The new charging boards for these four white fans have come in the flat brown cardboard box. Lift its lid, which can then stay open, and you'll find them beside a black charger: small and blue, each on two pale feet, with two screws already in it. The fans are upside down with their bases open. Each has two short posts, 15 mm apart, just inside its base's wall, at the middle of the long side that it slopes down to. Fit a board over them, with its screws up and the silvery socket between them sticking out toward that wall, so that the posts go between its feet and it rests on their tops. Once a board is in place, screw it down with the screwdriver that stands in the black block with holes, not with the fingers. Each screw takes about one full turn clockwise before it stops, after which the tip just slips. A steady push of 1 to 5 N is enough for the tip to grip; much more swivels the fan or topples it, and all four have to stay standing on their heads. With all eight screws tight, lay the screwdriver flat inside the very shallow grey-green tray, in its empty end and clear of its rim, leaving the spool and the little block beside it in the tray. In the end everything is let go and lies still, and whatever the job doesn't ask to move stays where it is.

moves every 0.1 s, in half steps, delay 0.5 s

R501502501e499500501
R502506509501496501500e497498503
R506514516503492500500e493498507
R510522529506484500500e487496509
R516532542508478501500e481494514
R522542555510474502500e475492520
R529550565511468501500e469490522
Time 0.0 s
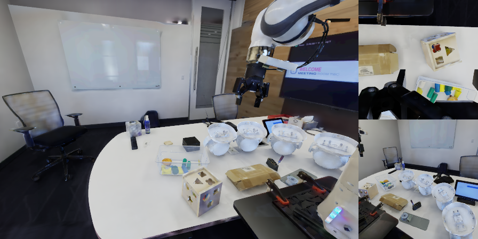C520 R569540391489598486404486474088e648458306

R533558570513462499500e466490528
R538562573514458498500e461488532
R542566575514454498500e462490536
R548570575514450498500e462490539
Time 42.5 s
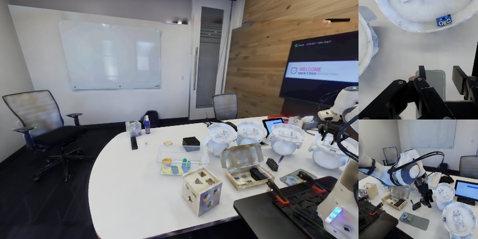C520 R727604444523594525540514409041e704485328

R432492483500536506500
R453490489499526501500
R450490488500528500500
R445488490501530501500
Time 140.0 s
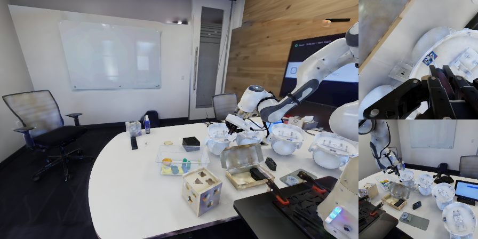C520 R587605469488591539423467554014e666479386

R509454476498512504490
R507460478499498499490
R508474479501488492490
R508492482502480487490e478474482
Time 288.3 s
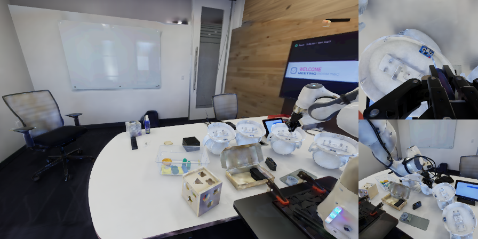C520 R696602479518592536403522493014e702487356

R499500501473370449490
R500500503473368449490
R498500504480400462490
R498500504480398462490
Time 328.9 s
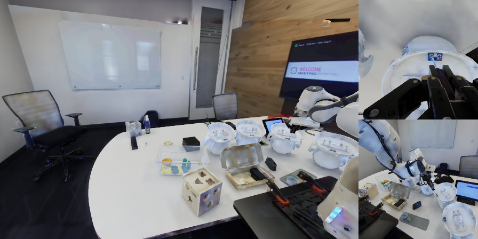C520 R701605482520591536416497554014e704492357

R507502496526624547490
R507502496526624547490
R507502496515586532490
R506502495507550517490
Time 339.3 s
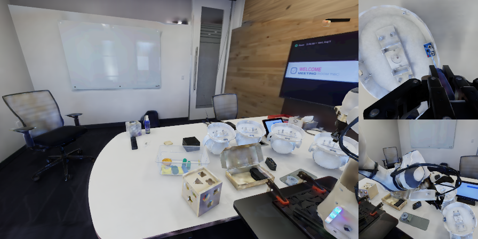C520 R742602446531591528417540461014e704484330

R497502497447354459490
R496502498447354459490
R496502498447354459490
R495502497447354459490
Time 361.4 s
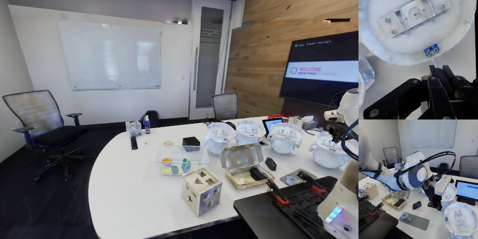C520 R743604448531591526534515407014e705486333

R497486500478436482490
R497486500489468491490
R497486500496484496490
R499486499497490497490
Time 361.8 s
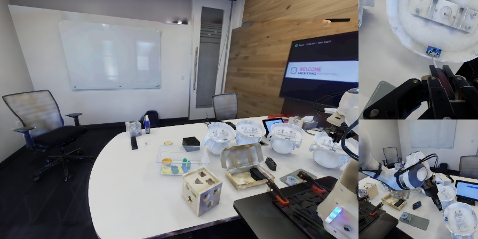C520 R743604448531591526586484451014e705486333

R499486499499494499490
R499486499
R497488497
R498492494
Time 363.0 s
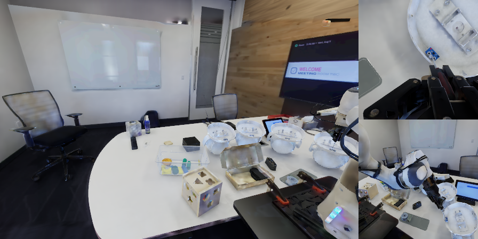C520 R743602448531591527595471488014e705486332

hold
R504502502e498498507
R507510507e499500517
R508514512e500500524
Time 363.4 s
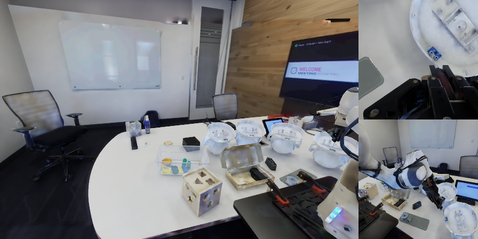C520 R742602448531592526595472488014e705486332

R508514512e500500524
R509508513
R509504513
R511502512
R509502510
R509502510
R508500512
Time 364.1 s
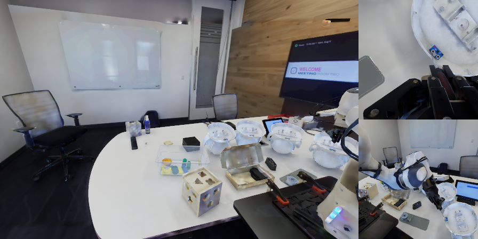C520 R742604448530592525595472488014e705486332

R504498510
R502496506
hold
R501502501
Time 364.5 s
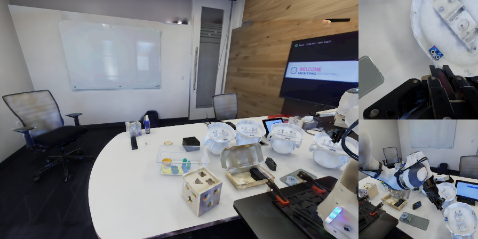C520 R743604448531592525595472488014e705486333

R503508503
R503510503
R501508504
R500506503
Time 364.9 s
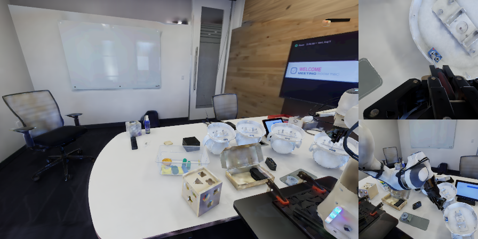C520 R743604449531592526595471488014e705486335

R499506501
R499506501
R500506500
R500506500
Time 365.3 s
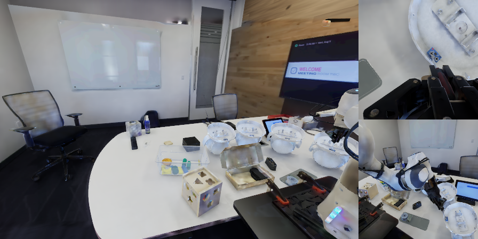C520 R744605449531591526595471488014e705486335

R500506500
R500506500
R500506500
R500506500
R500506500
R499506501
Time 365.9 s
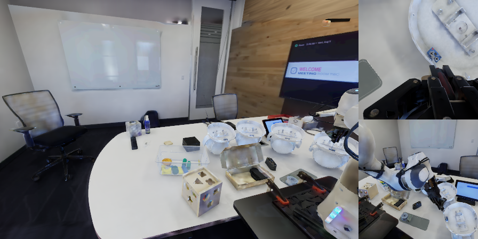C520 R744605450531591526595471488014e705486335

R499506501
R500504500
hold
hold
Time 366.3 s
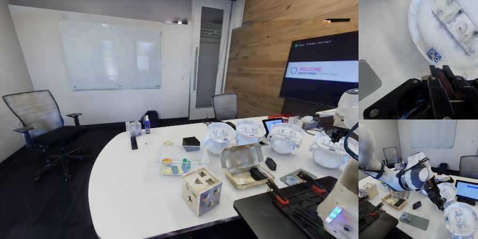C520 R744605450532591526595471488014e705486335

hold
R492474494
R484452488
R487458488
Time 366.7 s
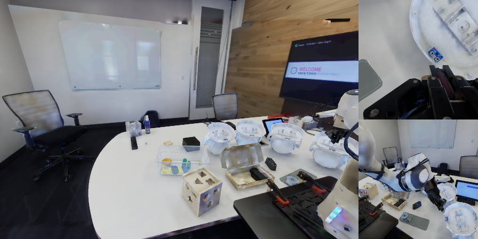C520 R744606449531591526595471488014e706487335

R490470482
R493490477
R493498477493498498490
R491498478493498498490
R493496480495498497490
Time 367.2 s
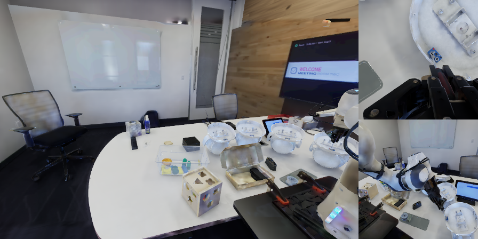C520 R744604450531591527595472487014e706487335

R494496481495498497490
R494494481495498497490
R494494481495498497490
R495492483
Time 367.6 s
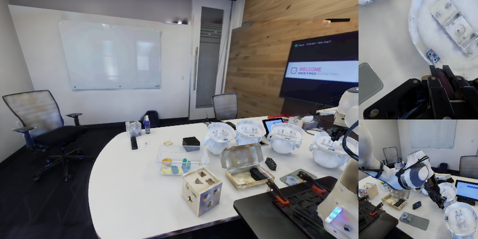C520 R744603451531591528595472487014e705486334

R500492484
R501492486
R501494492
R499498496
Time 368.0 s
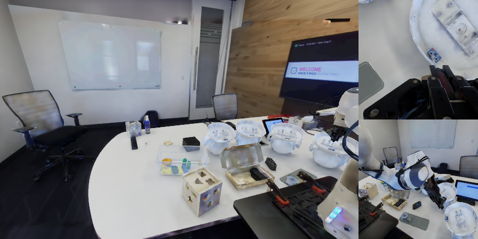C520 R743603450531591528595472487014e705486334

hold
R497500505
R497500505
R498500504
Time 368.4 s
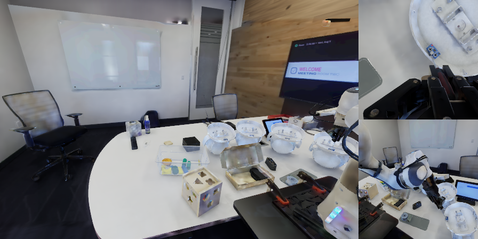C520 R743602448532591526595470488014e704484334

R500500506
R500500506
R498500504
R498502504
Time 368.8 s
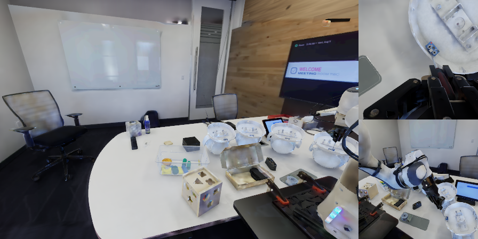C520 R743602447532591525595470488014e703483334

R500502503
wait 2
R502504506
R505506509500500500490
R506510510
R509512510
R509512510
R511510509
R509508508
R511508506
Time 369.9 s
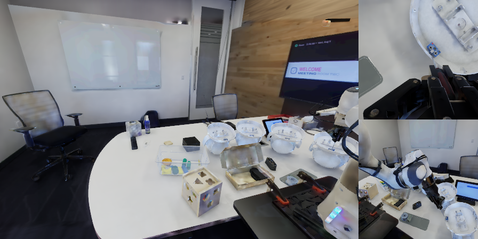C520 R742602448532591526595470488014e703484334

R511506506
R511506506
R508506506
R505506506
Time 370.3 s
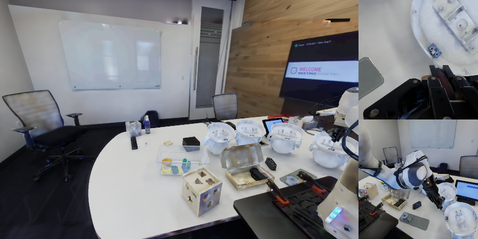C520 R742603448531591526595471488014e704485334

R503504503
hold
hold
R501502499
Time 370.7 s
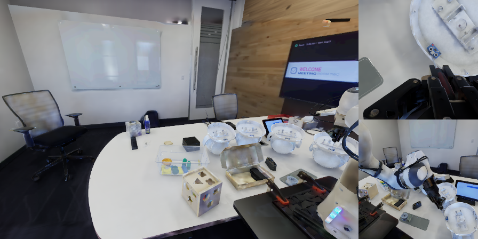C520 R743603449531591526595471488014e704485334

R503504500
R503508500
R503510503
R500508503
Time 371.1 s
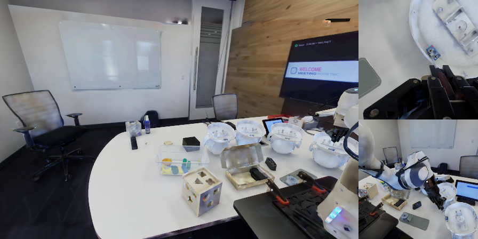C520 R744604449532591525595470489014e705486335

R500504503
R498502504
R498502504
R498502504
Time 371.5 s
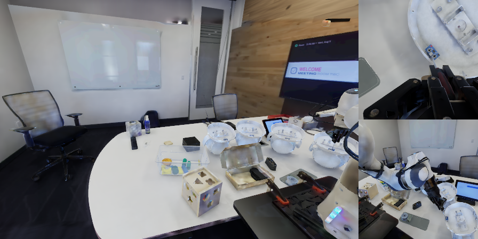C520 R744604449532591525595469489014e705486335

hold
hold
hold
hold
hold
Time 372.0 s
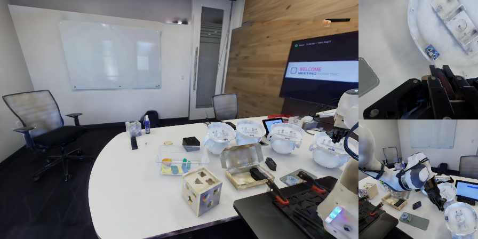C520 R744605449532591525595470489014e705486335

hold
R499496499
R497492497
R495490497
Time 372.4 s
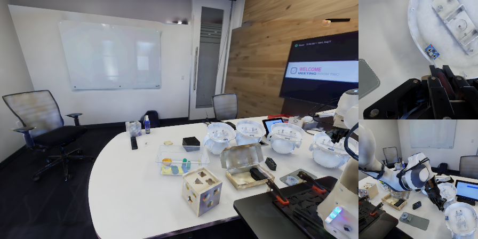C520 R744605450532591525595470488014e705487336

R493486498
R492486499
R491486502
R491486502
R493486501
R492488499
R493488498
R495488497
R496492496
R499494490
R502496487
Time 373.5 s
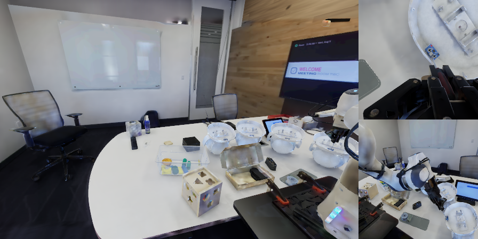C520 R744605450532591526595470489014e705487336

R502498487
R499498490
R496500493
R497500497
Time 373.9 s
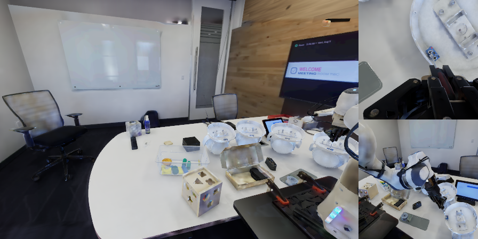C520 R743604451532591526595470489014e705486336

hold
hold
hold
hold
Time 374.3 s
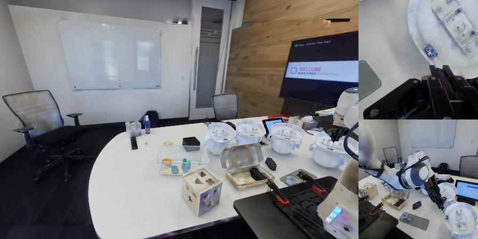C520 R744603450532591526595470488014e705486335

R497500505497500500490
R495500510495500497490
R495500512
R495502515
R498502513
R502504511
R505504509
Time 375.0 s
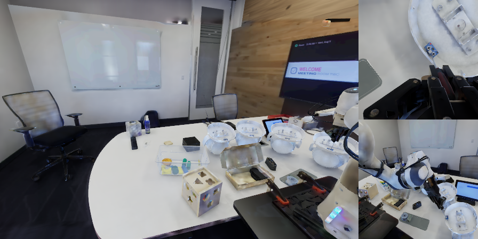C520 R743603450532591525595470488014e704485336

R506504510
R506504510
R506504510
R506504510
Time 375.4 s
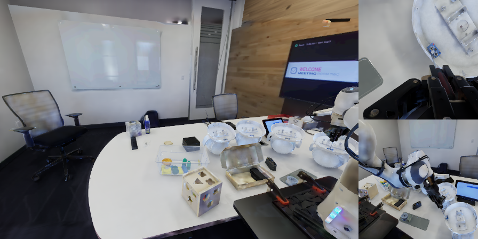C520 R742603450533592523594469489014e704485337

R506504510
R506504510
R507504507
R504504504
R503504503
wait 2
R500504500
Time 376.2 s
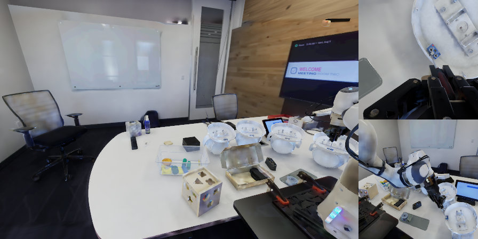C520 R742603451533591523594468490014e704485337

R500504500
R500506503
R500506503
R501506504
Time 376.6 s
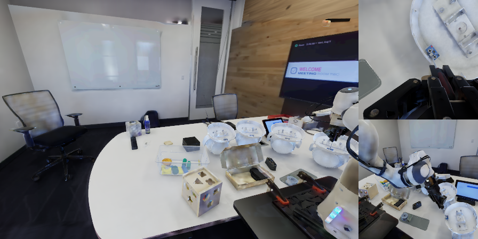C520 R743604451534591523594468489014e704485338

R501506504
R501506504
R501504504
R501504504
R501502504
R501502504
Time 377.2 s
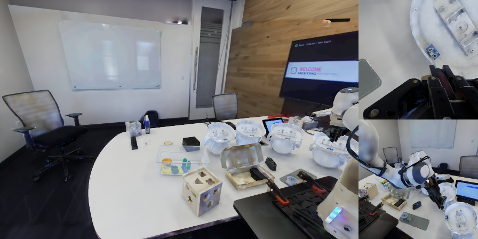C520 R743604451534591522594468488014e704486338

R501502504
hold
hold
hold
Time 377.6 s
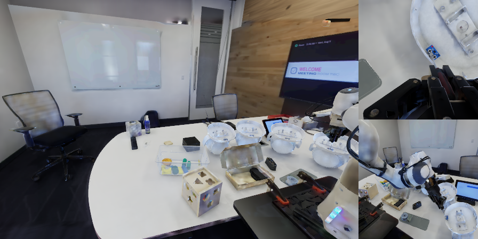C520 R743605451534592522594468488014e705486338

hold
R499500501
R499498501
R497496500
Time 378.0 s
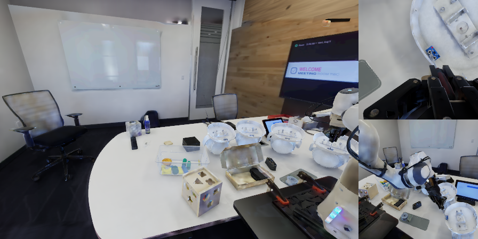C520 R743605452534591523594468489014e705486338

R497494500
R496492498
R496488498
R494486500
R493484501
R490486504
R490490506
R491492502
R494496502
R497496500
R499498499
hold
R497498497
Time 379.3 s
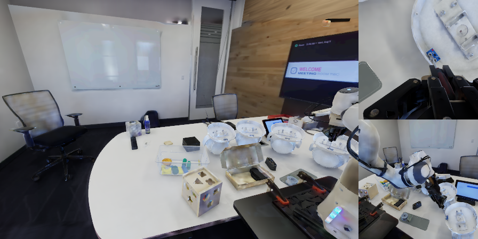C520 R742604453534591524594468489014e705486339

R497498497
R499498496
R499498496
R499496496
R497496497
R497496497
R497496497
R497496497
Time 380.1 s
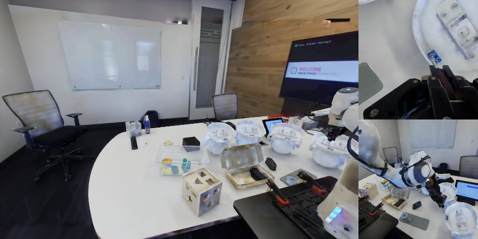C520 R742604453534591524594468489014e705486339

R499496499
R500498497
R500498497
R502498496
R502498496
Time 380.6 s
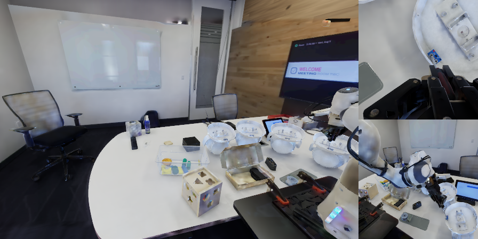C520 R742604453534591523594468489014e705486339

R502500496
R502500496
R502500496
R502502496
R500502497
R500502497
R500502497
R500502497
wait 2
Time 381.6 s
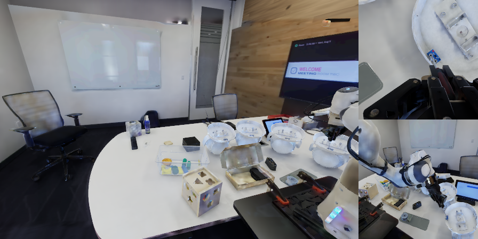C520 R742604453534591523594468488014e705486339

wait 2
R500502500
hold
R500504503
R500504503
R501504504
R501504504
R500506506
R501506507
R501506507
R499506508
R499506508
R498504510
R498504510
R498504510
R501504510
R502502509
R504502507
R505500506
R502502506
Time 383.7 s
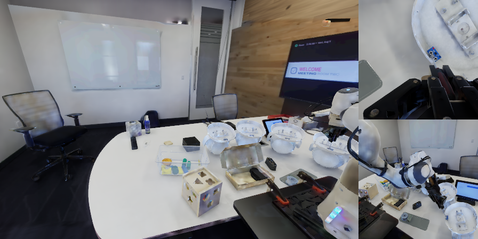C520 R742605452534592522594468489014e705486339

R501502504
R501500504
R501500504
hold
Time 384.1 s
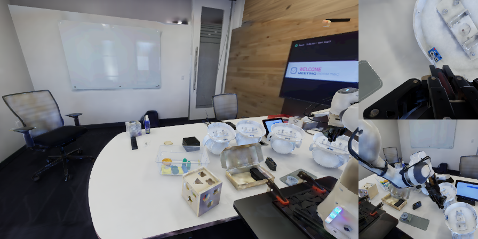C520 R742605453534591522594468489014e705486340

hold
hold
hold
hold
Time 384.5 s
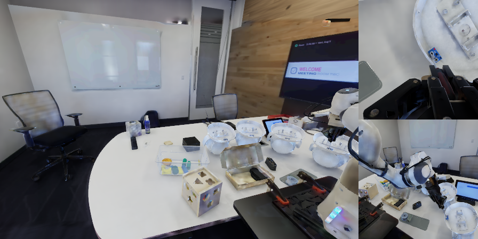C520 R742605453534591523594468489014e705487340

hold
R499496499
R497496497
R497492497
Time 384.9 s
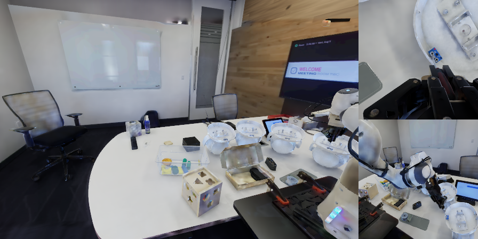C520 R742605453533591523594468489014e705487340

R496490496
R495486494
R493482493
R499474496
R504468496
R505470493
R504476489
R500484484
R497488484
R495488483
R497490484
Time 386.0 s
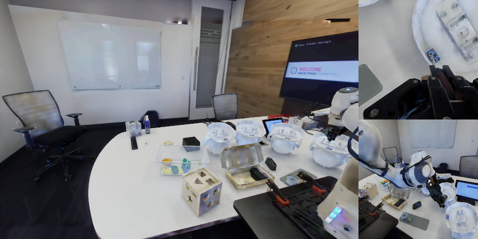C520 R743604455534591524594468488014e705487339

R497494484
R494498487
R495500491
R496502496
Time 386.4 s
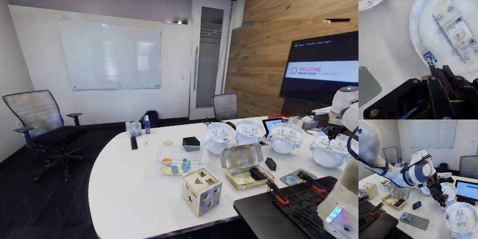C520 R743602455534591525594469487014e705487339

hold
hold
hold
hold
